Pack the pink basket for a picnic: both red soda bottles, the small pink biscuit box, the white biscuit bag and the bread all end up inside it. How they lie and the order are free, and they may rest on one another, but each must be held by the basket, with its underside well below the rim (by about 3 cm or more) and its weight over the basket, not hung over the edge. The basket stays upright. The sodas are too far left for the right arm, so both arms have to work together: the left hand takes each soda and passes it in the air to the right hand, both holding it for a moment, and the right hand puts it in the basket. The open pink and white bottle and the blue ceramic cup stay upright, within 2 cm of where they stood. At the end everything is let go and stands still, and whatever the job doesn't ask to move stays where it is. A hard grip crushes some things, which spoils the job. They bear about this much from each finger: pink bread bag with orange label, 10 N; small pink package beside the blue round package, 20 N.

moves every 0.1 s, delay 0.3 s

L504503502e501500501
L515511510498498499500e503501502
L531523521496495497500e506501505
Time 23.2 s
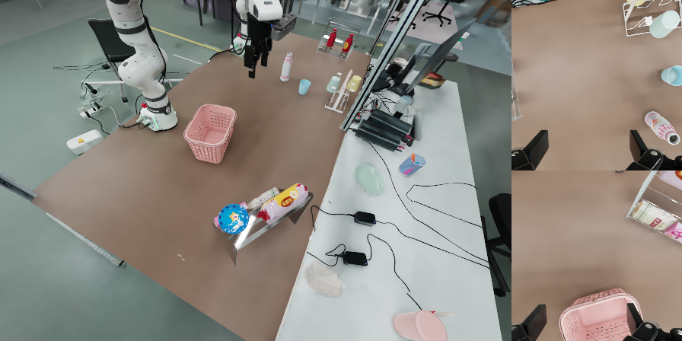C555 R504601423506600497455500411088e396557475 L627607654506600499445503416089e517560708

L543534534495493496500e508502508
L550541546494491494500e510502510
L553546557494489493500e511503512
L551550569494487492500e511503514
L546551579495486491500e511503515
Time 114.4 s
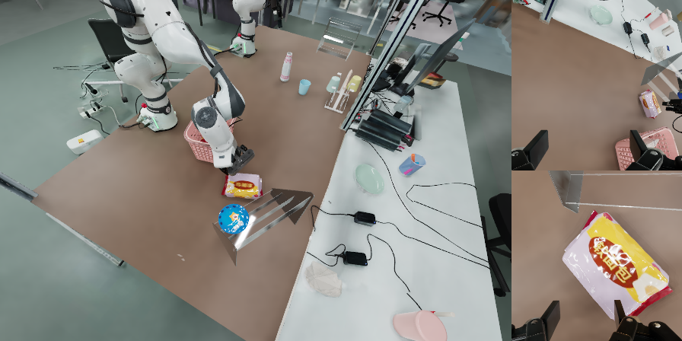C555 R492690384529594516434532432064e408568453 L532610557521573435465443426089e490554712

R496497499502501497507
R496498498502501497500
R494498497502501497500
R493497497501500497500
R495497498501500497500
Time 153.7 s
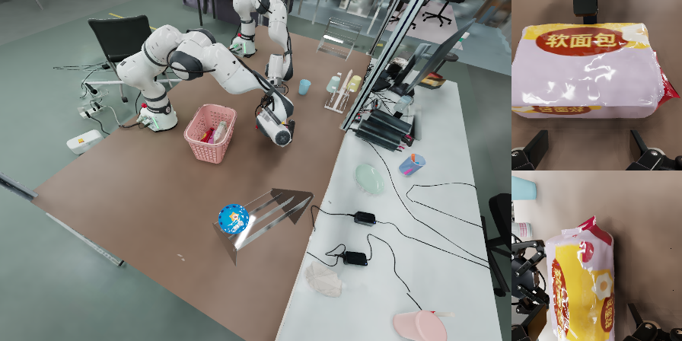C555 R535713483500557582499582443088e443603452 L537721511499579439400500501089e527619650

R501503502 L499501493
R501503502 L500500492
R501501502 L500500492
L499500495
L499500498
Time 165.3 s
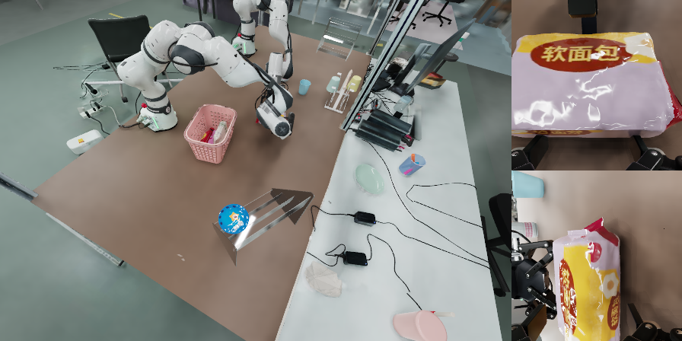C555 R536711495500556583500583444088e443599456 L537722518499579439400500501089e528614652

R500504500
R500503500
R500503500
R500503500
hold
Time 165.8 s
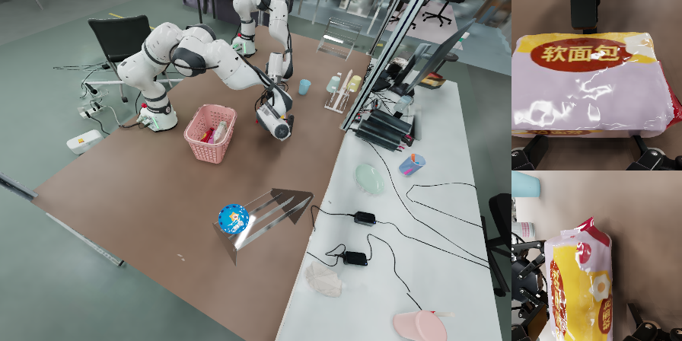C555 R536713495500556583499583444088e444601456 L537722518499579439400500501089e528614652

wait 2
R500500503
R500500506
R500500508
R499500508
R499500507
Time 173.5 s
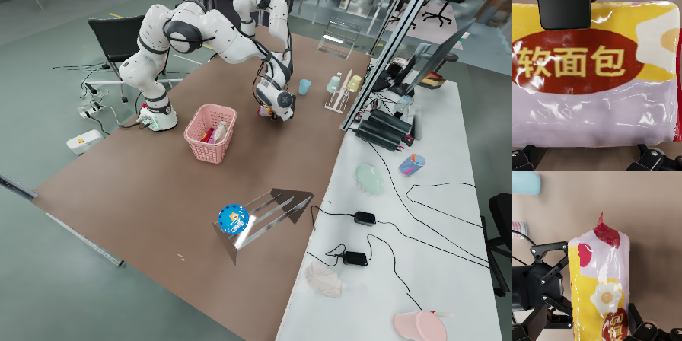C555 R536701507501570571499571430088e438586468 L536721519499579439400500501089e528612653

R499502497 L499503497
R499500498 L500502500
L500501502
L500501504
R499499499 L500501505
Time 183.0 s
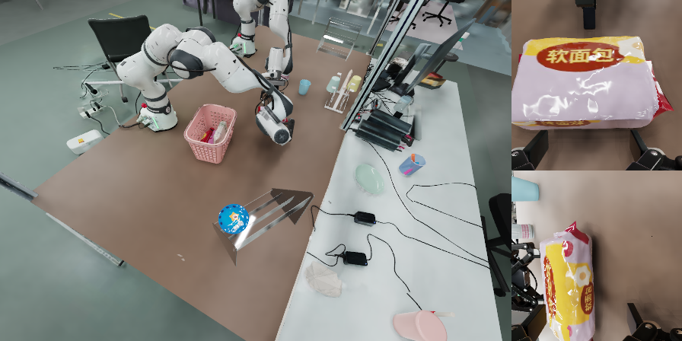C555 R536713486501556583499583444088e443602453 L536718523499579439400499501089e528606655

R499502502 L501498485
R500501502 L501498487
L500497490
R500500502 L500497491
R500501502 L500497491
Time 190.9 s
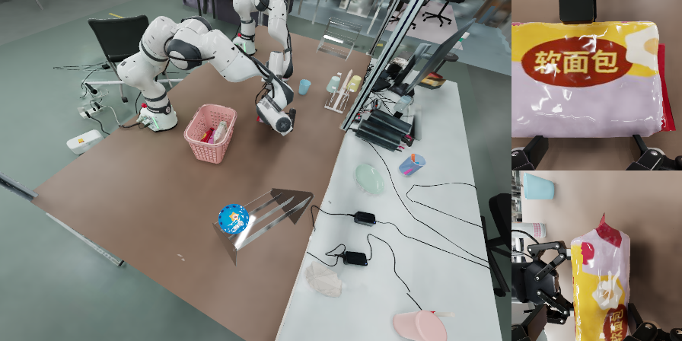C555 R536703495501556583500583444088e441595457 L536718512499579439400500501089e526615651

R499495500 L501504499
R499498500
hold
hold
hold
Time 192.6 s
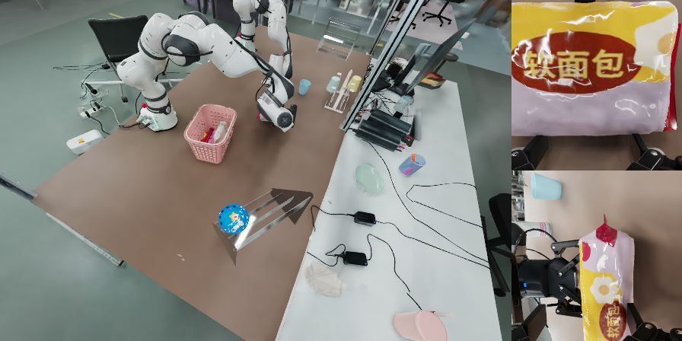C555 R536697496500556583500583444088e439592457 L537722512499579439400500501089e526618650

hold
hold
hold
hold
R500498501
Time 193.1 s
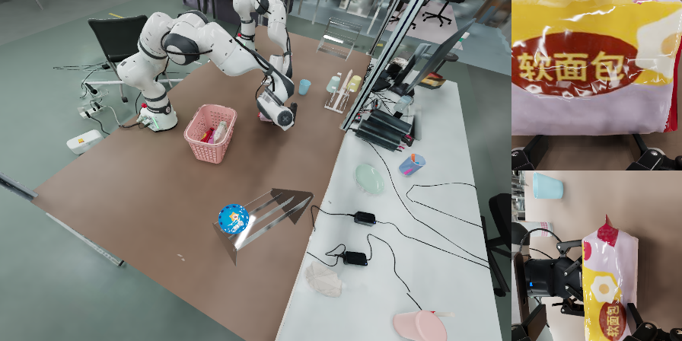C555 R536696497500556583500583444088e439591458 L537723512499579439400500501089e526619650

R500497502 L500500501
R500496502 L500500502
R500497502501500501500 L499500503
R500497503502500501500 L499499504
R500496503503500500500 L500499505
R501496504504500499500 L500499505
R501496506504500499500 L500499505
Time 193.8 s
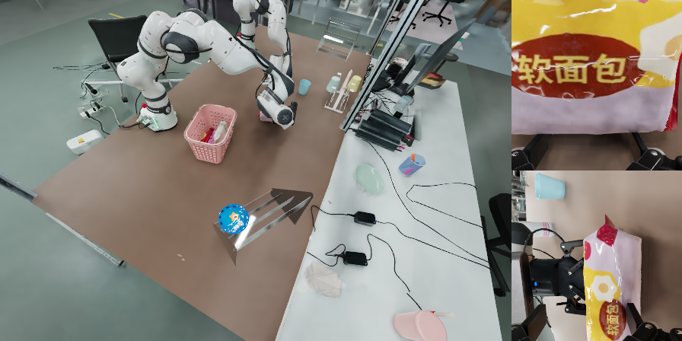C555 R535694498500555583499583445088e438590458 L537723512499579439400500501089e526619650

R500497507503500500500 L499499505
R500497507503499500500 L500499505
R500498505 L500498503
L500498501
L500498500
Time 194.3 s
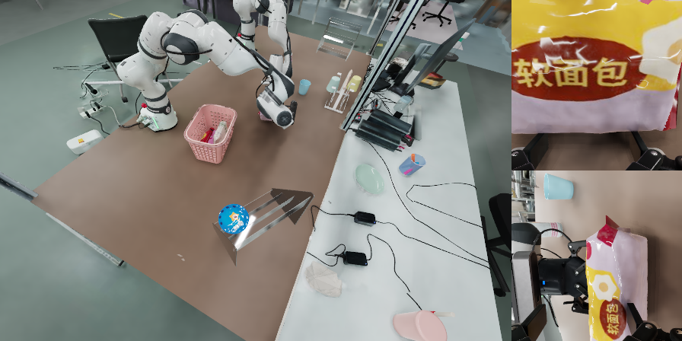C555 R535693501500551586500586449088e438591458 L537723514499579439400500501089e526617651

hold
hold
hold
hold
hold
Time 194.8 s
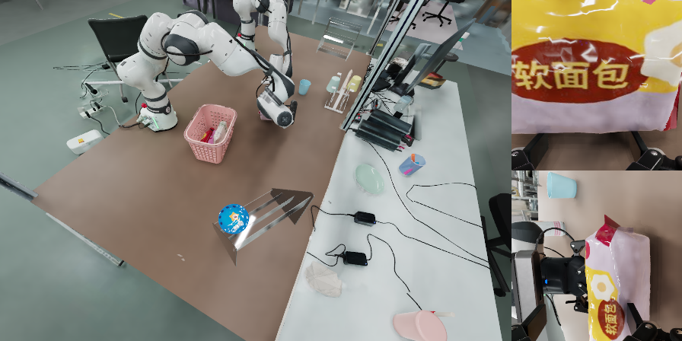C555 R535692501500549587500587451088e439591457 L537723515499579439400500501089e526617651

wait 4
R500502497
R500504495 L500500499
R500506493 L500500498
R500506494 L500500498
R500503496 L500501498
R500503496 L500502499
R500504495 L500502498
R499504495 L500502498
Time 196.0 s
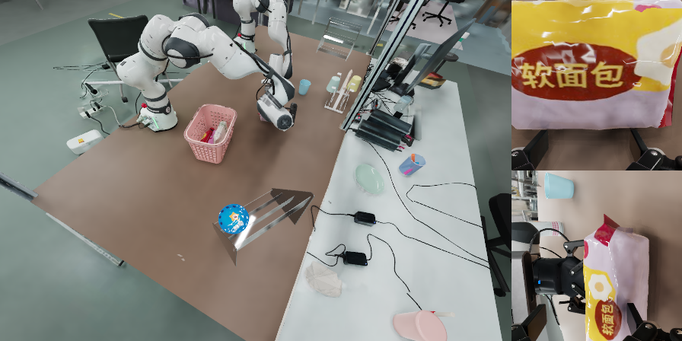C555 R536695499500549587500587451088e439593456 L537722514499579439400500501089e526616651

R500502497 L500502498
R500500497 L500502498
L500502500
L500502502
R500500500 L500502504
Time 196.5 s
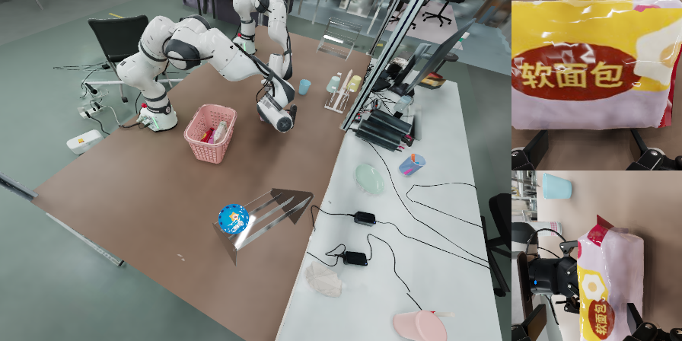C555 R536696498500549587500587451088e440594455 L537722514499579439400500501089e526617651

R500499501 L500501505
L501501503
hold
hold
hold
hold
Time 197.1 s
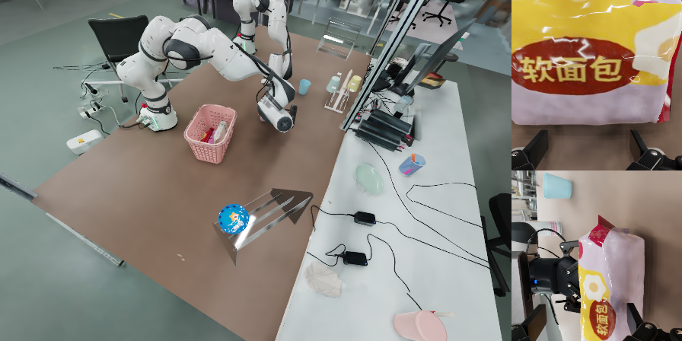C555 R536696498499549587500587451088e440594456 L537722515499579439400500501089e526616651

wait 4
R500500501 L500500504
R500499503 L500500507
R500498505 L500500510
R500497506 L500499510
R501498506 L500498507
R501498506 L500499506
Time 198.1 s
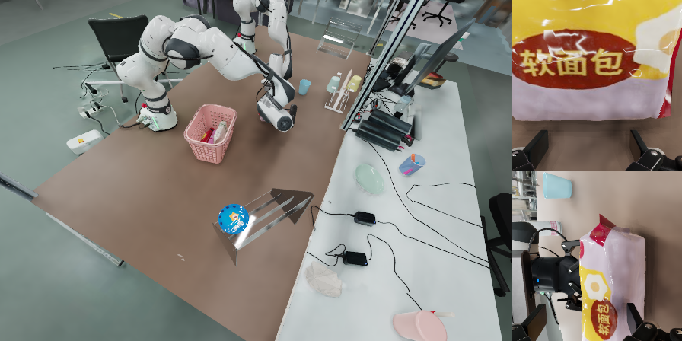C555 R535695498499549587500587451088e440594456 L537723516499579438400500502089e527615651

R501498506 L500499505
R500498506 L500500504
R500498506 L500499503
R501498506 L500499503
R501498506 L500499503
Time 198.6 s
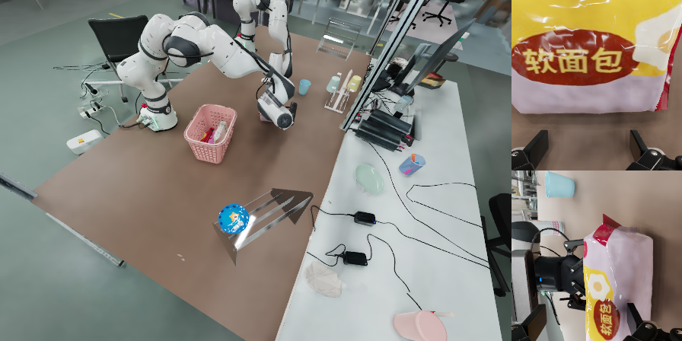C555 R535694501499549587500587451088e439592457 L537723519499579438400500502089e527613652

R501499506 L500499503
R500500503 L500499503
L500499502
hold
hold
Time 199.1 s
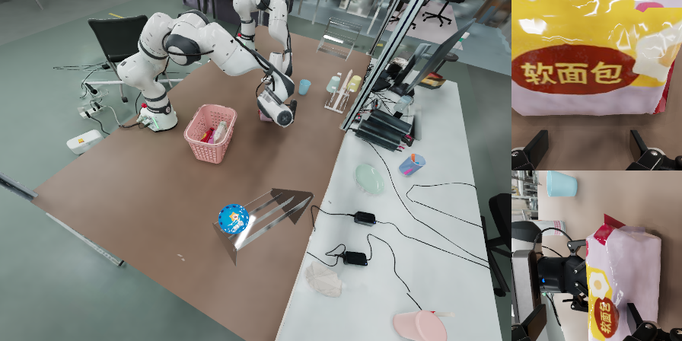C555 R535693504499549587500587451088e439591458 L537723519499579439400500502089e527613652

hold
hold
hold
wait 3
R500500502 L500500501
R500500504 L500500502
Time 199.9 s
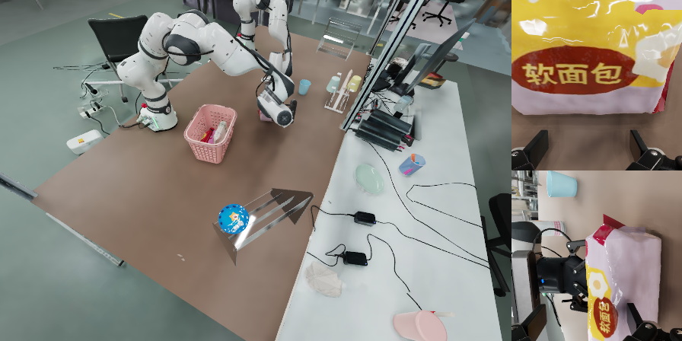C555 R535693504500549587500587451088e439591458 L537723520499579439400500501089e527612653

R500499506 L500500503
R500499505 L500500503
R501499505
R501500505
R500500505
R500500504
R500500501
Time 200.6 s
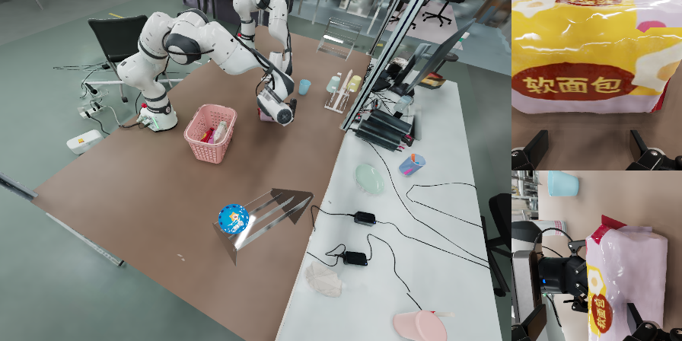C555 R535693507499549587500587451088e439591459 L537723521499579439400500501089e527611653

R501500498
R501500495
R500500492
R500500494
R500500494
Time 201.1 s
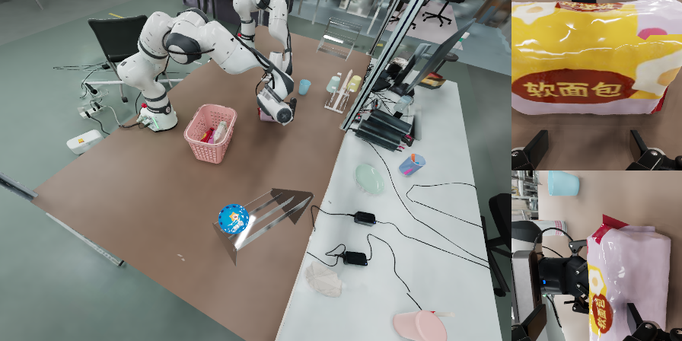C555 R535693507500549587500587451088e439590459 L537723521499579439400500501089e527611653

R500500494
R500500492
R500500495
hold
hold
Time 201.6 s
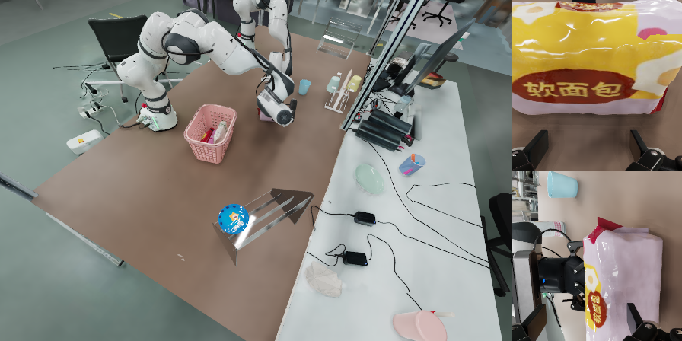C555 R536693504500549587500587451088e439591458 L537723521499579439400500501089e527611653

hold
hold
hold
hold
hold
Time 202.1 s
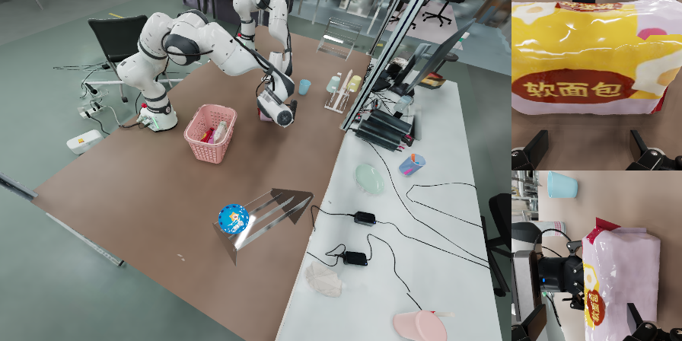C555 R536693503500549587500587451088e439591458 L537723521499579439400500501089e527611653

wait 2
R500499500 L500492501
L500484503
R500499500498500500500 L501471506
R499499500496500500500 L500466508
R500499500496501500500 L500474507
R499500502494501500500 L499477510
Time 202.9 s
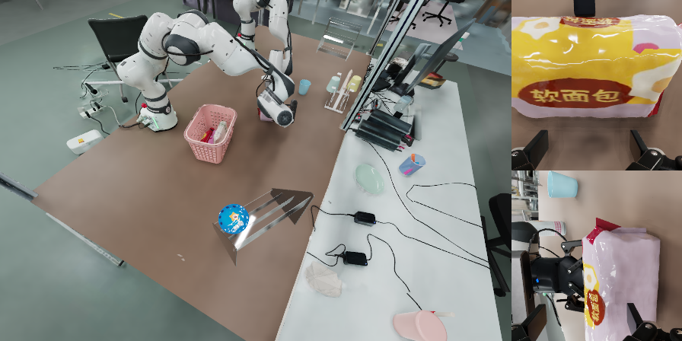C555 R536693503499550587500587450088e439591458 L537718521499579438400500502089e527608654

R499503501492501500500 L500475512
R500502503490500501500 L501466515
R500502503489500501500 L501465518
R500504502488500500500 L499469519
R499504502488501500500 L499471519
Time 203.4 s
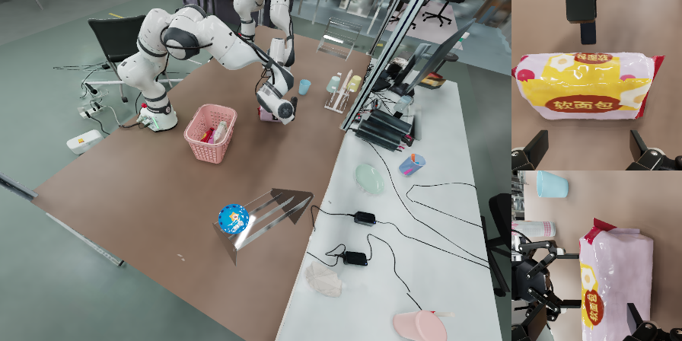C555 R536693504500558581500581442088e437587462 L537703525499579438400500502089e528596661

R499501502492501500500 L500480513
R499502501492500500500 L500480515
R499504499490500500500 L499478518
R500504503487501500500 L501471524
R500501505491501500500 L501479519
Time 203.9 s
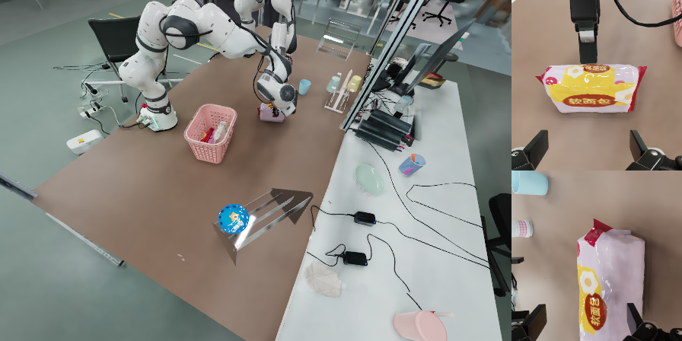C555 R536694505500572569500569428088e435582469 L537688533499579438400500501089e527583671

R499503501492500501500 L498482518
R499505497491500501500 L499480520
R501505501488500500500 L502472527
R500502505491501499500 L501480521
R499503501491501500500 L498484519
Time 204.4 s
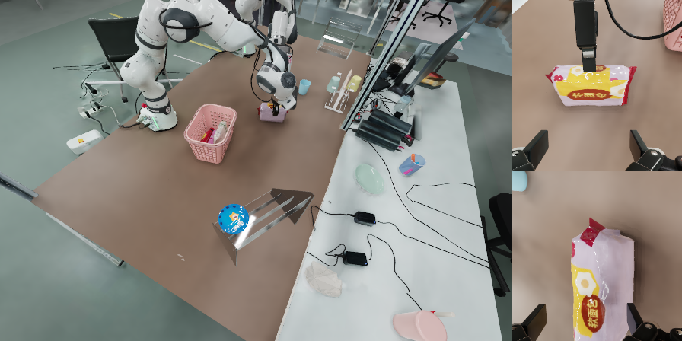C555 R536696505499583556500556417088e434580474 L537676542499579438400500502089e526574682

R499505497490501500500 L499481521
R501506501488500500500 L503475529
R500503504491500500500 L500482522
R499504500492501500500 L497484519
R500504497491501500500 L499480522
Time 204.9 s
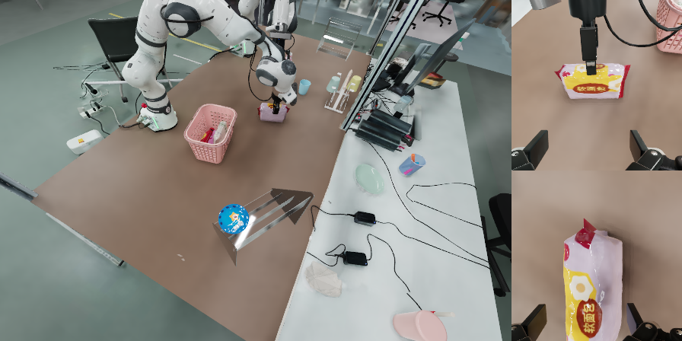C555 R537698506499592540500540408088e433578480 L537664553499578438400500502089e524566695

R500506501489500500500 L504475530
R500503503492500500500 L500485521
R500504500493501500500 L498486518
R500505497493501500500 L499485519
R500506501493500500500 L501483521
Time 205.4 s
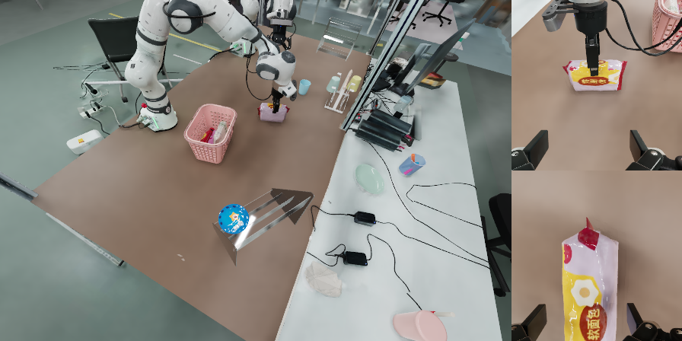C555 R537700508499597524501524403088e433578485 L538654565500579438400501501089e519560709

R501505503494500499500 L500487517
R501503498496500499500 L498493509
R501505498496501500500 L499495508
R500507500496501500500 L499495508
R500508500495500500500 L500494509
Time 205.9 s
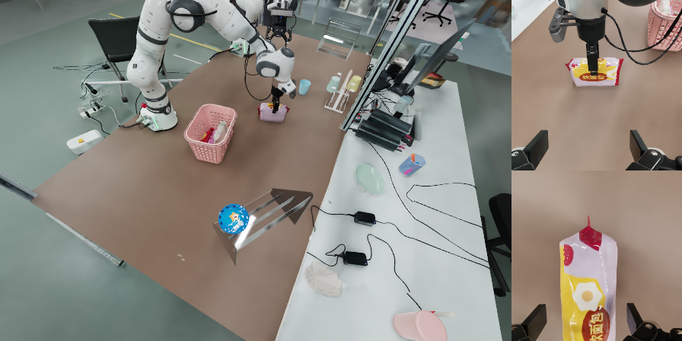C555 R537702508499599513501513401088e433579489 L537647573499579438400500502089e518559721

R500506501496500500500 L501495507
R501506499497500500500 L499498504
R501507500497500499500 L498500501
R501506500
R500504501499501500493
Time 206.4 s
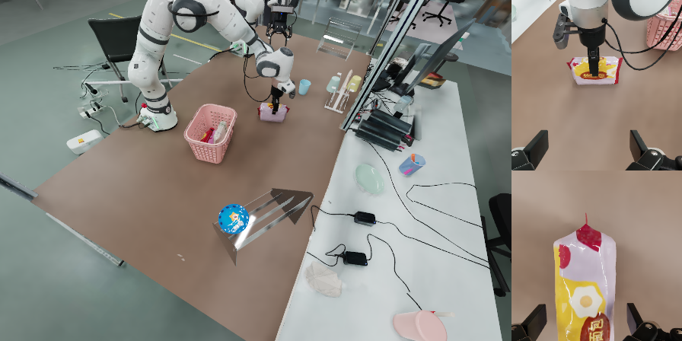C555 R536705508499600506501506400088e434580491 L537644576499579438400501502089e519559725

R500502500500501500493
R500502500500500500488
R500501501501500500494
R500501501501500500495
hold
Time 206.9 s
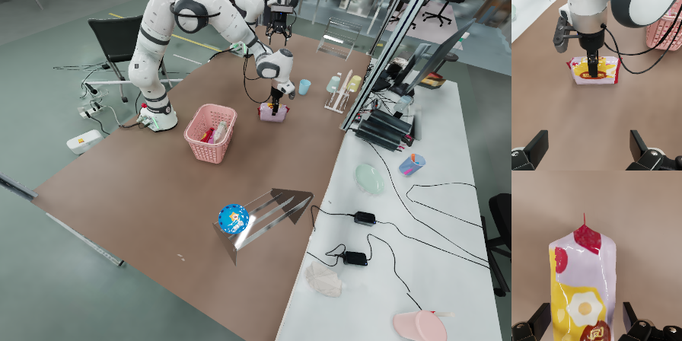C555 R537707507499600504500504400080e435581493 L537644576499579438400500502089e519559726

hold
hold
hold
hold
hold
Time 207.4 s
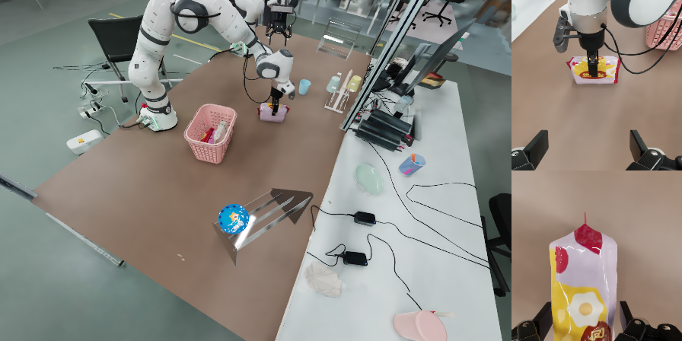C555 R537708508499600504500504400075e435581492 L537644576499579439400500501089e519559726

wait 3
R500500499
R500500497
R500500496
R499500497
R499500498
hold
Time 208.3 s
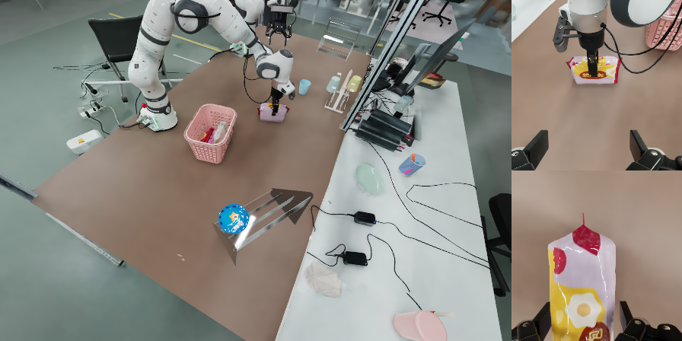C555 R537708507499600504500504400075e435581492 L537644576499579438400500501089e519559726

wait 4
R500500502
R500500504
R500500506
R500500507
R501500506
R501500506
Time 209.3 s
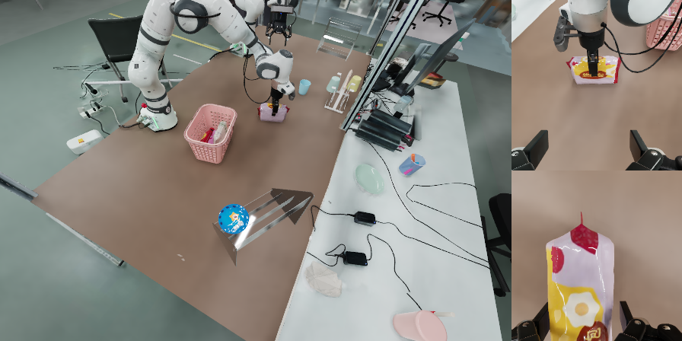C555 R536708507499600504501504400075e435581492 L537644576499579439400500501089e519559726

R501500505
R501500504
R501500503
R501500503
R501501502
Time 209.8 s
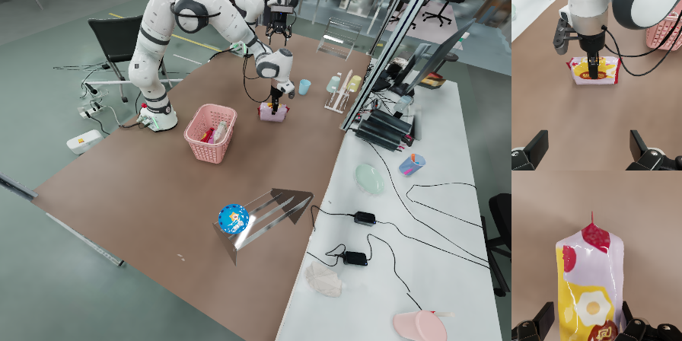C555 R536708510499600505500505400075e435581493 L537644576499579439400500501089e519559726

hold
hold
hold
hold
hold
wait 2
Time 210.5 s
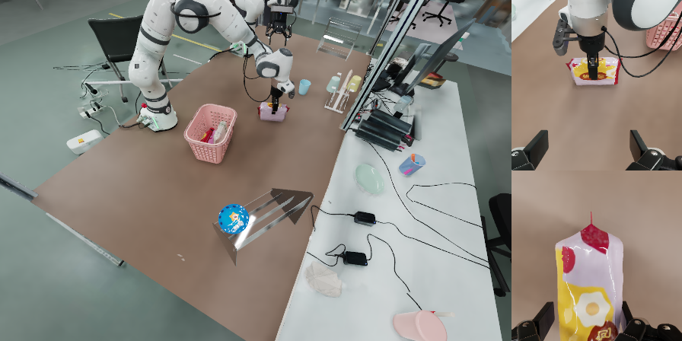C555 R537708510500600505500505400075e435581493 L537644576499579439400500501089e519559726

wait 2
R500499498
R500499497
R500498496
R499498496
R499498498500500500489
R499499499500500500489
R499500499500500500491
hold
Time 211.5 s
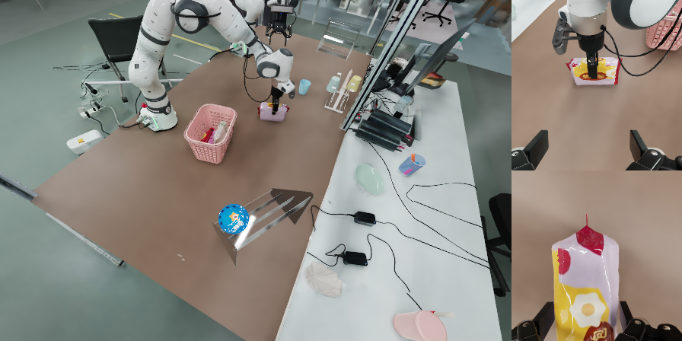C555 R537707510499600504500504400074e435581493 L537644576499579439400500501089e519559726

hold
hold
hold
hold
hold
hold
